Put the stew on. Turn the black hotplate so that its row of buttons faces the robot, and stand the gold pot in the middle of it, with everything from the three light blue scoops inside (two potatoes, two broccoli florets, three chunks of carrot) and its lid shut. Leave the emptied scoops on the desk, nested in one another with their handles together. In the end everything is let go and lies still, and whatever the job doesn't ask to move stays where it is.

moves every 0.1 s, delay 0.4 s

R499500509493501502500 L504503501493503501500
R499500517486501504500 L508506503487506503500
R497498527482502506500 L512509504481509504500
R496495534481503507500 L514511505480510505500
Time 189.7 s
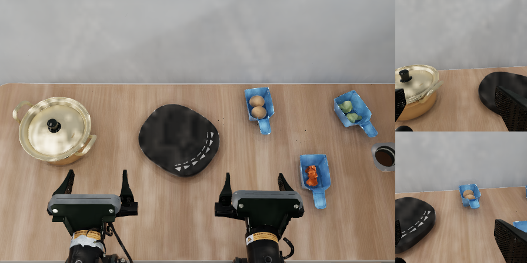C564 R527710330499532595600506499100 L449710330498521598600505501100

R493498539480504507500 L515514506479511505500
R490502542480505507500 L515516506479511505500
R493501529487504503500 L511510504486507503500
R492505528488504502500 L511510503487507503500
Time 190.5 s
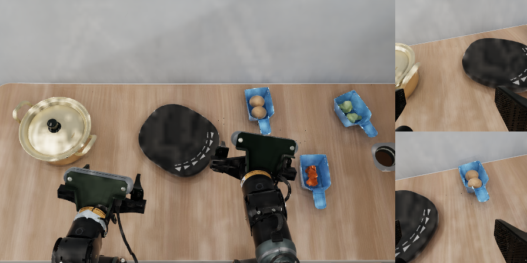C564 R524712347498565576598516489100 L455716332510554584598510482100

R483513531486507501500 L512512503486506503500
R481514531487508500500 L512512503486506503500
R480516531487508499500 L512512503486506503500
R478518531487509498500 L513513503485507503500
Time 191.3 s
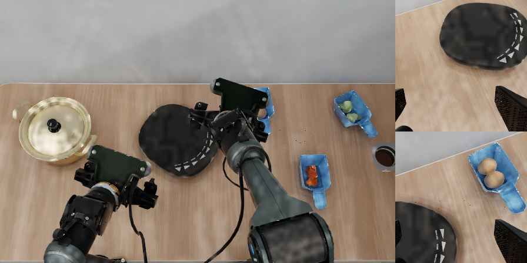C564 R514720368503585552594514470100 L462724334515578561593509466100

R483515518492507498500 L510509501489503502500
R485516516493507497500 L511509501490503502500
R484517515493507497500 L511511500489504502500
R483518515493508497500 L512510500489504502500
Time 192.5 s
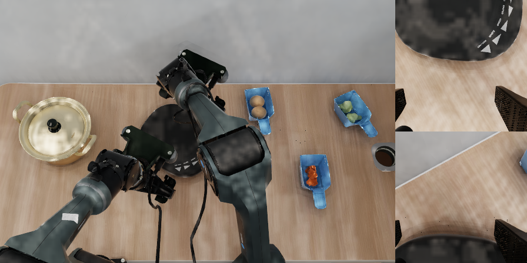C564 R498735386517594529587500450100 L471733336513594531587504451100

L509507498492503501500
L508507498493502501500
L506505498495502501500
L504503497497501500500
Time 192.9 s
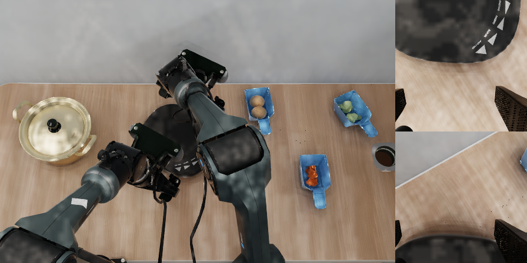C564 R498735386517594529586500450100 L473735337512596525585503448100

L503501497
L503501497
L503501497
L503501497
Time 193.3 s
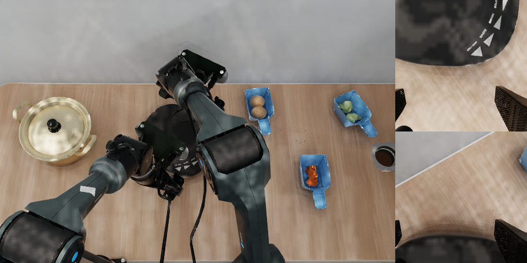C564 R498736386517595528586499449100 L474736337511597520584502446100

L502501498
hold
hold
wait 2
R501507502 L501507501
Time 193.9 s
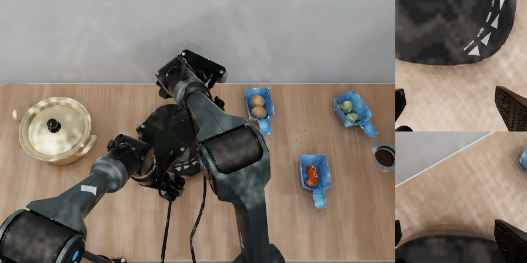C564 R498736386517595528586499449100 L475737336511598518584501446100

R502514504501501499500 L502513503
R503518504 L503518506
R503520504 L504520507
R501516496496499502500 L504515507
R499513488491499504500 L503510506
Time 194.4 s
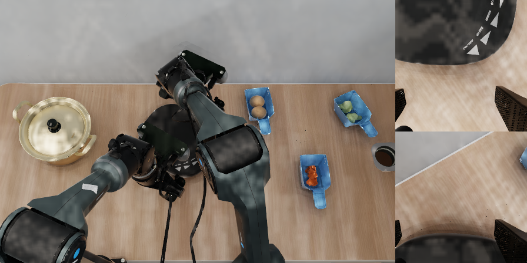C564 R498737386517595527586499449100 L475738336511598517584500446100

R498508484487499506500 L502505504
R499506483485500507500 L502502503
R499506482484501507500 L504498509504499499500
R499505481483501507500 L506496514506499498500
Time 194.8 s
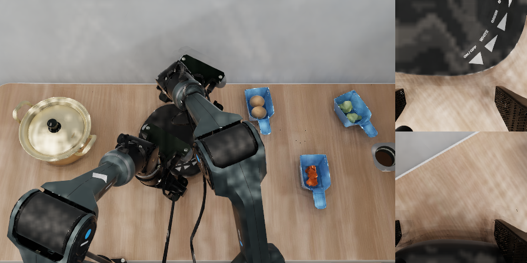C564 R498742386517595526586499449100 L476743338511598517584500445100

R504505483486508506500 L501495521506507498500
R509505484489516504500 L493496525505515500500
R511506485491522503500 L489495529505522501500
R510506484492525503500 L489494532505525502500
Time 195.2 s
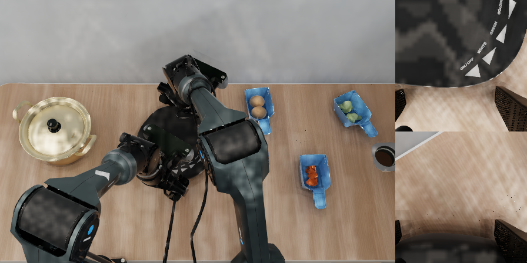C564 R497742383509599513586499449100 L477743339511598517584500445100

R508506483493526504500 L490494532505526502500
R506506482494526504500 L491494532505526502500
R504505480494527504500 L492494527504526502500
R502505478495527505500 L493495524503526502500
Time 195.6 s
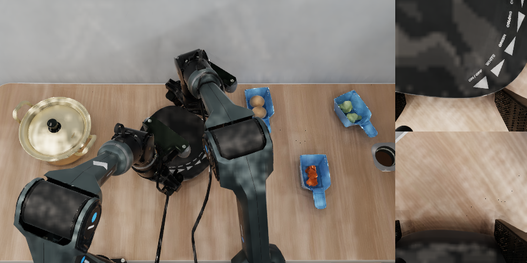C564 R500742381506600505577499437100 L474744343513598515575500434100

R501505477496527505500 L495496521502526502500
R500505477496527506500 L496497520502526502500
R498505478497528506500 L498497519502526501500
R497505479498528507500 L499498517501526500500
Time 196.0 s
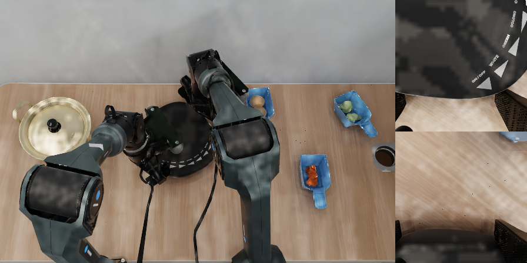C564 R505742378504600501558499418100 L470744350514599510553501415100

R495504480499528507500 L500498516501526500500
R494504480499528507500 L502499514500526499500
R497504486499520504500 L500499509500518500500
R501504491499512502500 L497500503499510501500
